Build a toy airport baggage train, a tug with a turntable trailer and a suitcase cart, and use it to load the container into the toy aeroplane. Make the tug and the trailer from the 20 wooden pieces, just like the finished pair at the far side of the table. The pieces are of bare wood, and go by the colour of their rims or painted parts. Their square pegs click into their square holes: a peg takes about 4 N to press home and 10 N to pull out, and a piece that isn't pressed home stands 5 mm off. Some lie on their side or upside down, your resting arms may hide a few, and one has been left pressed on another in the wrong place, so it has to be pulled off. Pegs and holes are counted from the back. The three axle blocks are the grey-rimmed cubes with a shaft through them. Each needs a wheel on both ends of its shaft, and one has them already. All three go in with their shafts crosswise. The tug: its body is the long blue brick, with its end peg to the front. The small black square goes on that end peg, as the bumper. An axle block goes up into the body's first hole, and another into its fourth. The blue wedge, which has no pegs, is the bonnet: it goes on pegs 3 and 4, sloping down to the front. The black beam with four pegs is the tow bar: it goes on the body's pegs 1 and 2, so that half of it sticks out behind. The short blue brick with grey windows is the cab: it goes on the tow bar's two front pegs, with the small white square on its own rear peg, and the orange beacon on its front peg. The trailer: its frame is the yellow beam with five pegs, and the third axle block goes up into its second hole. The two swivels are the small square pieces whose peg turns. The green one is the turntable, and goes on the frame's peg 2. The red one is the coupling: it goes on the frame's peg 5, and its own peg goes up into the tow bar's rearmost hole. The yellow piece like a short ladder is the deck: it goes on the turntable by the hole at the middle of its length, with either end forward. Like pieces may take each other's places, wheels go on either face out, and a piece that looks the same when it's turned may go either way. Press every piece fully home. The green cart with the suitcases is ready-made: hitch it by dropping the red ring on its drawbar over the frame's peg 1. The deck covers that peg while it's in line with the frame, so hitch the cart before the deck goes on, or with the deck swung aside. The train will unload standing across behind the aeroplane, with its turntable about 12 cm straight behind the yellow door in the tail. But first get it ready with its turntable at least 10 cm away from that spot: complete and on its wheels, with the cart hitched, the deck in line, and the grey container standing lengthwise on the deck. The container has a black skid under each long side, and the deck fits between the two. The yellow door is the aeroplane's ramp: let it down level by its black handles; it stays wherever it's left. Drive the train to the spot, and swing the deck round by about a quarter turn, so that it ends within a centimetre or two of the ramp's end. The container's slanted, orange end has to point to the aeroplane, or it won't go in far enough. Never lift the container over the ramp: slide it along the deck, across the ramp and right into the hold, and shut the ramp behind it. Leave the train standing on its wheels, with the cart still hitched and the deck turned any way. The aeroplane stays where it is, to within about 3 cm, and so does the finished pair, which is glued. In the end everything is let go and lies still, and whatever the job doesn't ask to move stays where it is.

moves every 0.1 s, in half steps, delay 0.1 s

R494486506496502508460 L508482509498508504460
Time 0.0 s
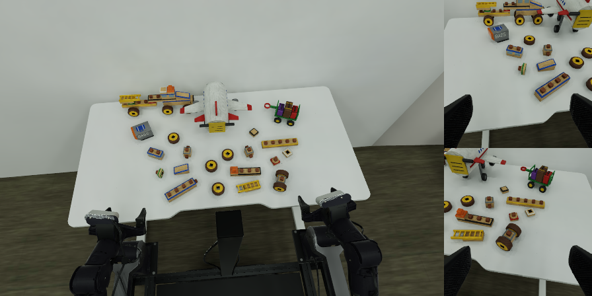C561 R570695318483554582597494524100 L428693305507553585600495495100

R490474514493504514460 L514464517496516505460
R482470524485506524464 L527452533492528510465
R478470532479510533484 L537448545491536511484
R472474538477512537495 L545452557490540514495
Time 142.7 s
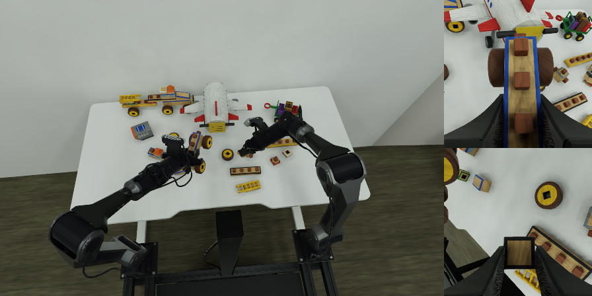C561 R518717367438578493566557550030 L474706363545558569589473465031

R466450460476512521490 L490532478512528511490
R461444473478516524490 L495536467513534508490
R455436482477522527490 L500538457515540504490
R463450488483518521490 L505530463511532502490
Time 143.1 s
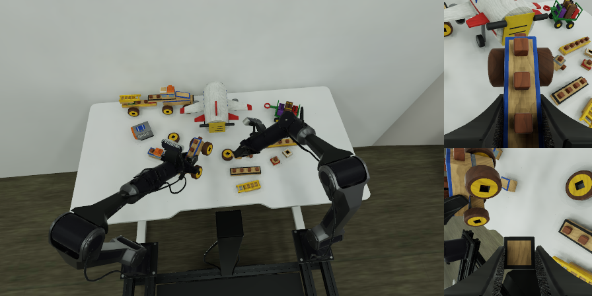C561 R512709362428569488561570536030 L472711360552555565584479450031

R452456489483518521490 L509528456509532499490
R440460489482518524490 L510530450508534497490
R442464493484518523490 L509528448507532496490
R447482489489514517490 L510522450506530494490
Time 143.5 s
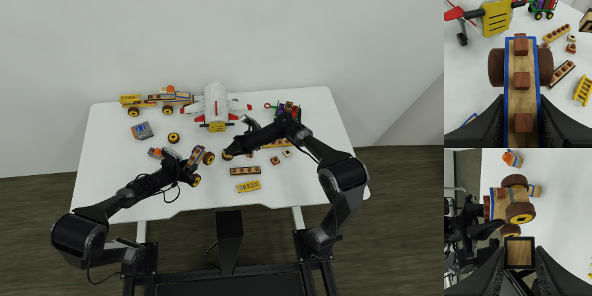C561 R503702360420558489555580523030 L472716353563552558574482435031

R457498485495510511490 L512514453506526491490
R463508484497508507490 L512510456506524491490
R470510487499506506490 L511510459504522492490
R475508490501506504490 L510508465503518493490
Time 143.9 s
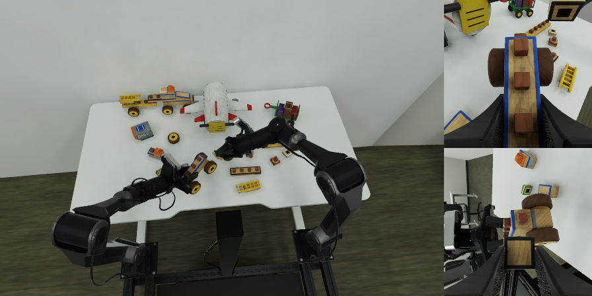C561 R495702357416553490551584517030 L472718348572547551565482426031

R485506496 L508508473501512494490
R494504499 L511504476500512493490
L513500480502512492490
L515496478501512490490
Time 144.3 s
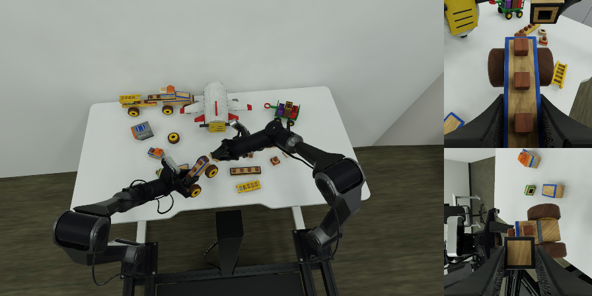C561 R493702356415552491550585516030 L473718345576545548560482422031

L516496477502514489490
L516496477502514489490
L513498480502510492490
L508500483499508496490
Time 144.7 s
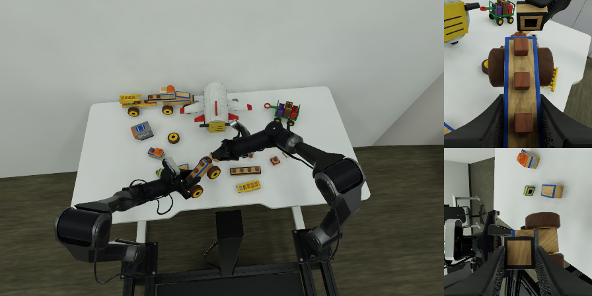C561 R493703356415552492550585516030 L475716343580540545555481419031

L506504487498504497490
L506504487
L504502488
L502502489
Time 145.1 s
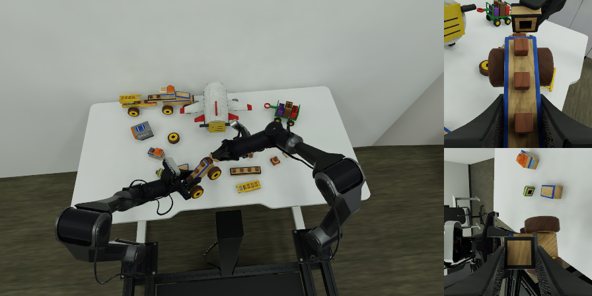C561 R493703356415552492550585516030 L476716343581540544554481418031

L502502492
L501502494
hold
hold
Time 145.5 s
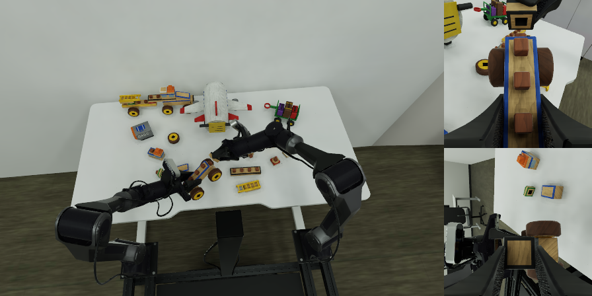C561 R493703356415552492550585516030 L476717341582539542553480417031

hold
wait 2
R499506498498500504490
R498512497494500506490
R497516495493500507490
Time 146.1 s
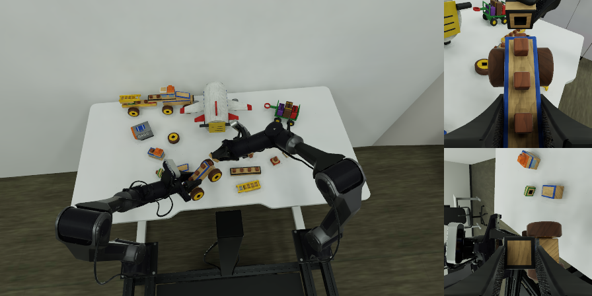C561 R493703356414551492549586516030 L476717341582539542552480417031

R497520495493500507490
R497518495493500504490
R496516493
R497510495
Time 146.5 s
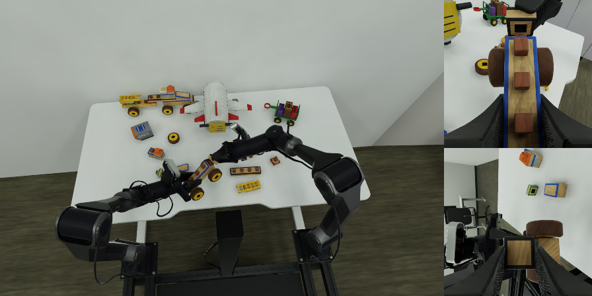C561 R492704355412548492546587514030 L476717341582539542552480417031

R498510497
R499508498
R499508498
R499510498
R499510498
R499508498
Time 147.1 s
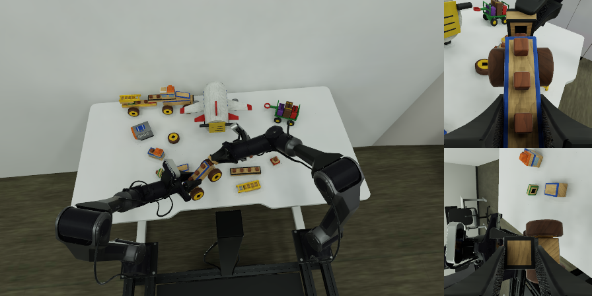C561 R492705355412547492546588513030 L476717341582539542553480417031

hold
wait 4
R498500497
R494502494
R493504493
